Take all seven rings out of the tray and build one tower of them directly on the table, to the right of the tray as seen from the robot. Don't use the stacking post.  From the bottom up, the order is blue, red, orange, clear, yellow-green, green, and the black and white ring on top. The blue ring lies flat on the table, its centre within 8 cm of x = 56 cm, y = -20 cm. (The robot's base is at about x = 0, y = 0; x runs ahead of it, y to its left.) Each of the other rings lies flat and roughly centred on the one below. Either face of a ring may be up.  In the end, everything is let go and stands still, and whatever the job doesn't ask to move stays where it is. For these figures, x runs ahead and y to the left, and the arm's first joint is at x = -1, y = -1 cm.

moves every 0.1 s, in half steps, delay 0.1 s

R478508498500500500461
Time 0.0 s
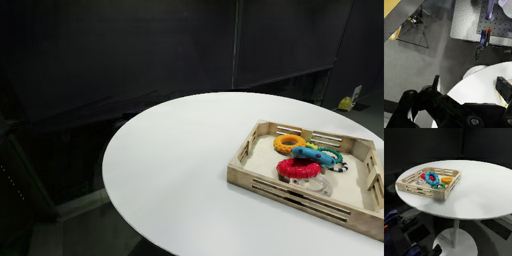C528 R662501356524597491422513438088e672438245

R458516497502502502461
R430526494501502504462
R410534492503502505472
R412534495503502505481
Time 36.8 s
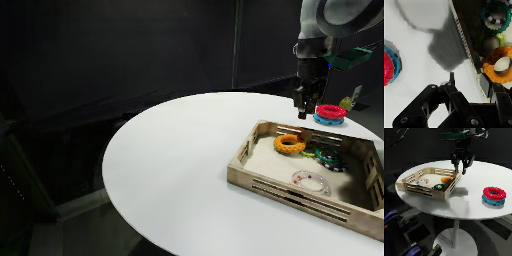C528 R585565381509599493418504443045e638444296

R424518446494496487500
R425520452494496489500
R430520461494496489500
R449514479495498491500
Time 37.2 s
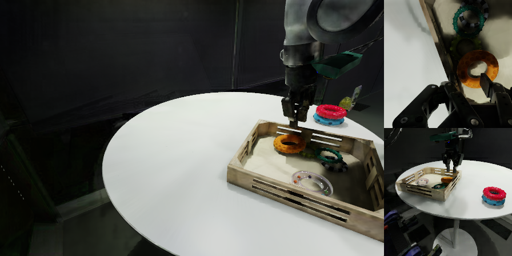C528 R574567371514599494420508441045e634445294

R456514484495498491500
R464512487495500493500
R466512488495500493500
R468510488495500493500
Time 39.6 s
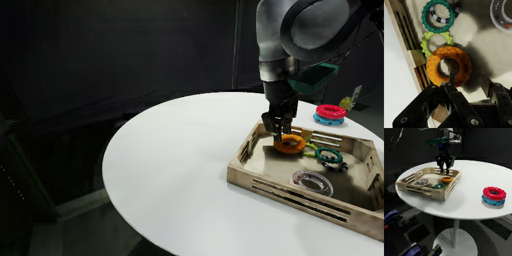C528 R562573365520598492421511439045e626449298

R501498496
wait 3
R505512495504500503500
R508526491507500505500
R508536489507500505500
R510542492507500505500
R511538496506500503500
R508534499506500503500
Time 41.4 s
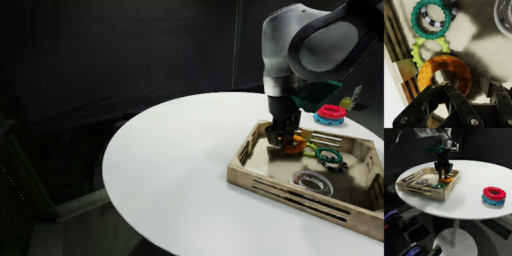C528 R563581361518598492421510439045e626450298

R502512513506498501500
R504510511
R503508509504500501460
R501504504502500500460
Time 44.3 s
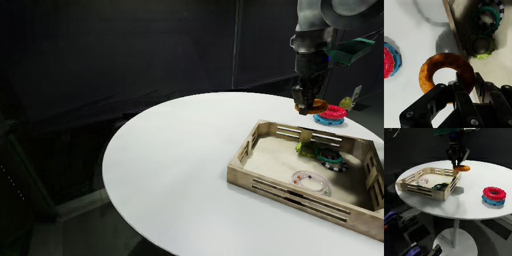C528 R583560378513599498420509441025e639442292

R553498532498496510490
R557500534498496510490
R557502536498496512490
R565504544498496512490
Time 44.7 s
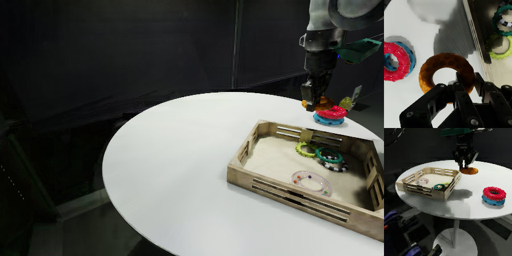C528 R592560385510599499420507441025e642442293

R551502533498498512490
R554504538500498510490
R554508542500496510490
R561512547500496510490
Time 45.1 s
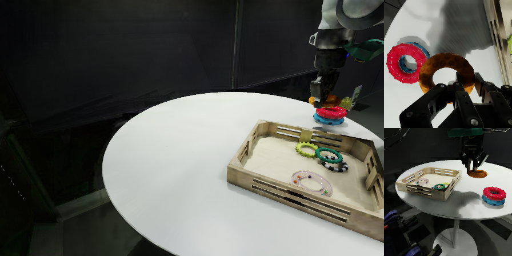C528 R602561391507600499420505441025e644442294

R548512539498496510490
R549516543498496510490
R545516544498496510490
R543516546499496508490
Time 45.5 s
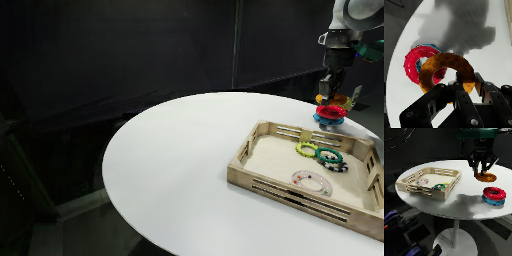C528 R610562396505600500420504441025e646442296

R535514543499496508490
R526516539499498508490
R516520535499498508490
R513520531499496506490
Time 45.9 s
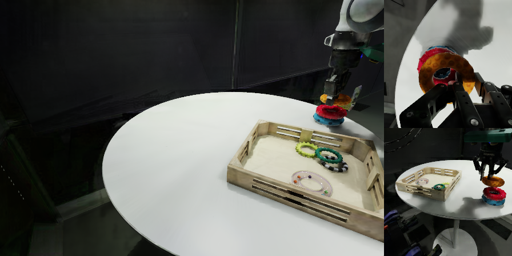C528 R618564401503600500419502441025e647443298

R509520528499496506490
R507518528499496506490
R504518523499496506490
R500520520499498506490
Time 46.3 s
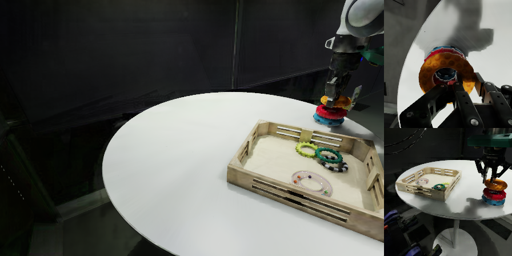C528 R620566403502600500420502441025e647444300

R497522518
R495520515
R496514513
R496508513
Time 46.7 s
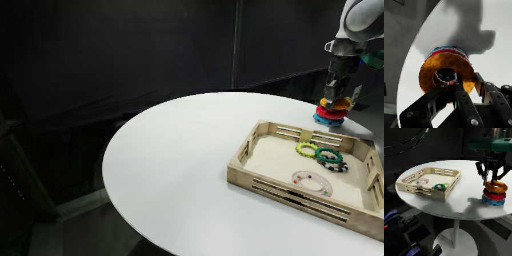C528 R620569404502600500419502441025e646445302

R496504513
R496502513499496504490
R496502513499496504490
R496502511
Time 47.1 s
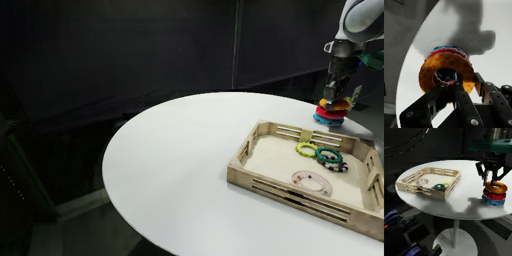C528 R620569404502600500420502441025e646445302

R497504508
R497504504
R496502501
R496500499
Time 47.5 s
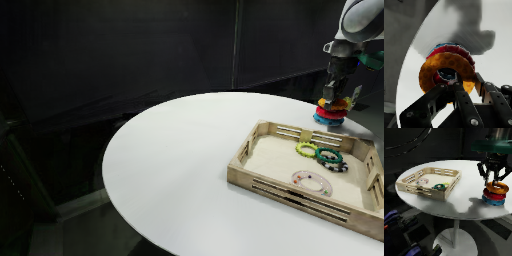C528 R620570405501600500420500440025e646446303

R496498497
R499498496
R501498496
R503498496
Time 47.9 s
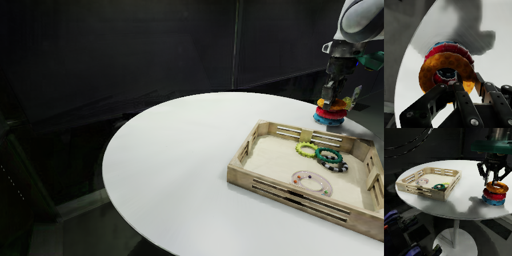C528 R619570406500600500421500439025e646446304

R503498496
R503498496
R501498496
R501498496
R501502494502500500490
R501506492504500499490
R501506492504500499516
R501504494504500499516
R503502494504500499516
R503500496504502499510
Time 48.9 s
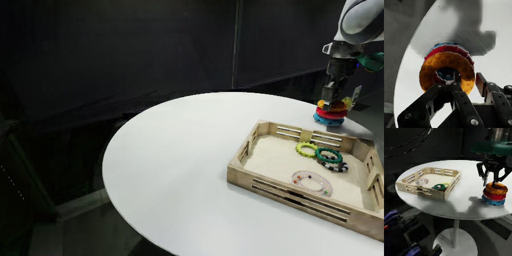C528 R620571405500600500421500439036e646446304

R503500496
R503500496
R503500494
R503498494
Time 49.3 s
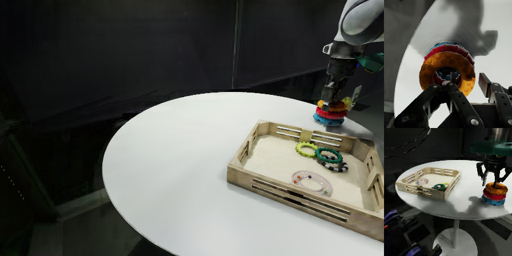C528 R620571405500600501420501440041e646446304

R503496496
R500496498
hold
hold
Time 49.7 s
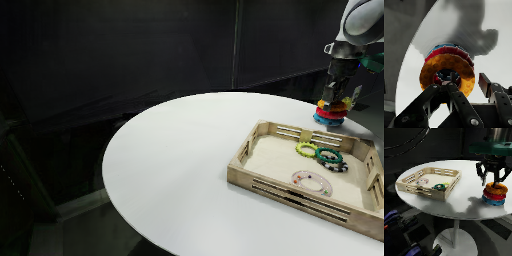C528 R620570405500600502420501440041e646446303

R500480502
R500458502
R489436482
R476422461
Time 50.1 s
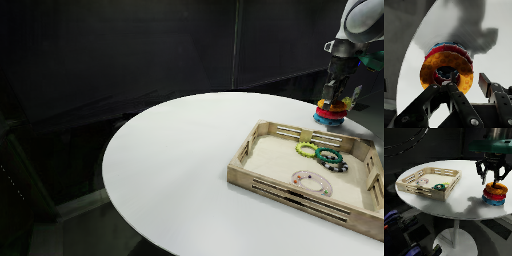C528 R619568405500600503420502440041e647445301

R462440437496500499507
R453466419494498499507
R449490408494498499505
R463502424
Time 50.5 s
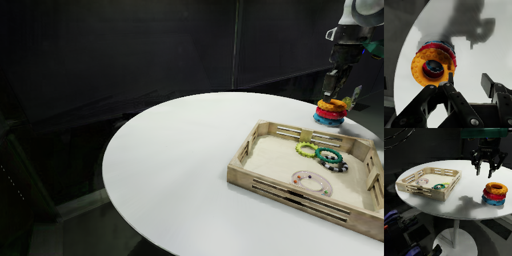C528 R613560398500600503420502440049e648441294

R464506427
R464506429
R457508423
R462504438
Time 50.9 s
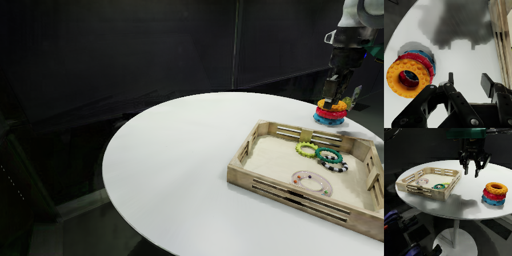C528 R607561387501600501421501439048e649439289

R458506438
R459506436
R454508429
R461506442
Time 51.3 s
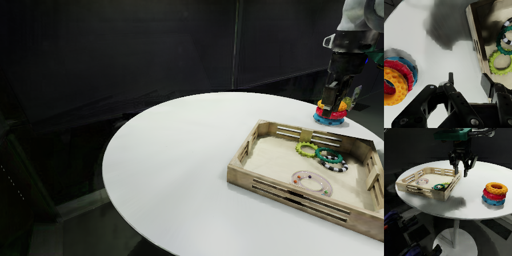C528 R600563377501600501421501439048e649438284

R460506440
R458506438
R451508430
R459506442
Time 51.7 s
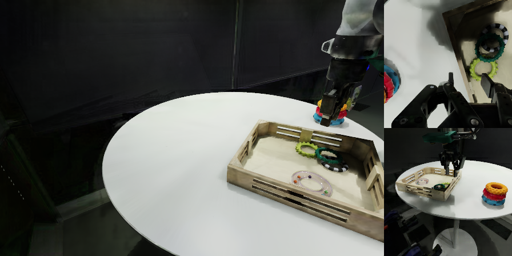C528 R593564367501600501421501439048e649437281

R457506442500502502500
R458506440
R451508432
R459506444
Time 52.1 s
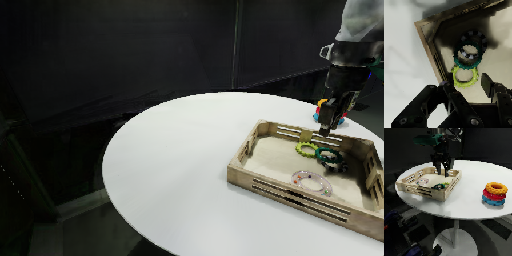C528 R587566358501600501420501439048e649437278

R456508441
R454508439
R450510436
R458506448
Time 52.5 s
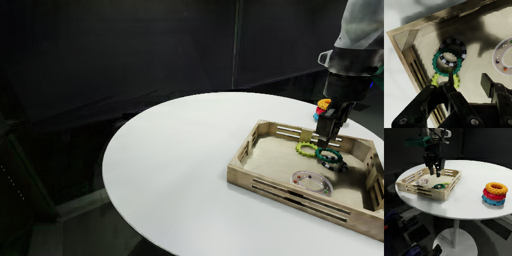C528 R580568347501600501420502439048e649436275

R463506455
R468504462
R471504467
R473504471
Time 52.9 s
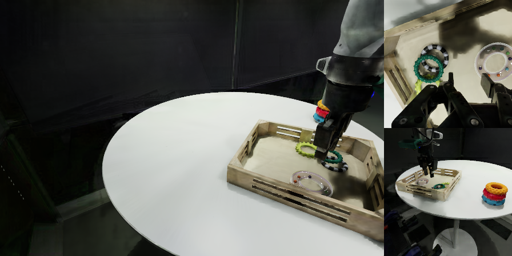C528 R575570340501600501421502439048e648436274

R476504475
R480502484
R484504489
R483506491
